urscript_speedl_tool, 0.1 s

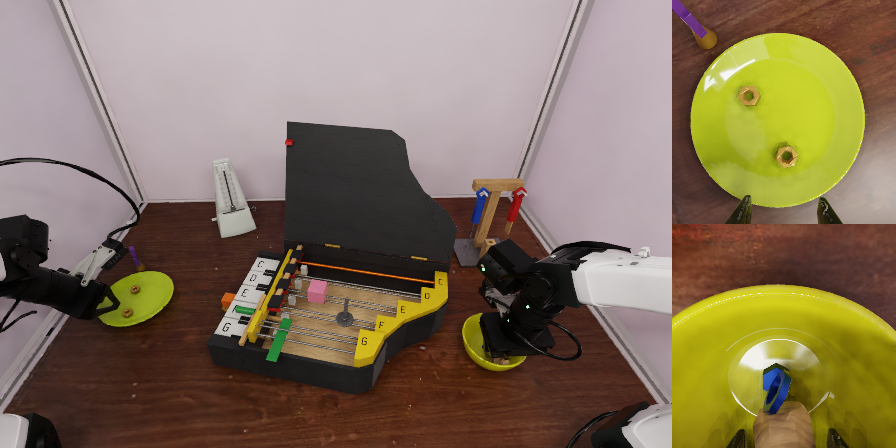R 297 592 368, 0 99 15, 100 -1 6, 45. L -461 558 459, 18 86 47, 92 2 -39, 39. Camera 630, 0 62 78, 100 1 0

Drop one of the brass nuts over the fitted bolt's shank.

speedl(in_tool([0.000, 0.000, 0.000, 0.00, 0.00, 0.00]), a=5) # right
rq_move(133) # right
speedl(in_tool([0.000, 0.000, 0.000, 0.00, 0.00, 0.00]), a=5) # left
rq_move(154) # left
